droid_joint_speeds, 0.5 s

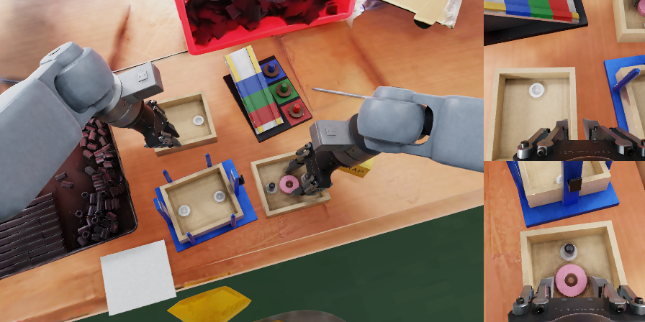R joints 13 39 -67 100 40 -37 -36, 434 -88 17, 6 41 -91, 99 -14 0, 47. L joints 147 57 -93 -67 -45 19 56, 576 119 55, 0 -35 -94, -100 0 0, 20. Camera 210 80 837, 34 -9 -94, -27 -96 0

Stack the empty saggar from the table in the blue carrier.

[0.00, 0.00, 0.00, 0.00, 0.00, 0.00, 0.00, 0.54, 0.10, 0.06, 0.00, 0.04, 0.00, 0.01, -0.11, 0.81]
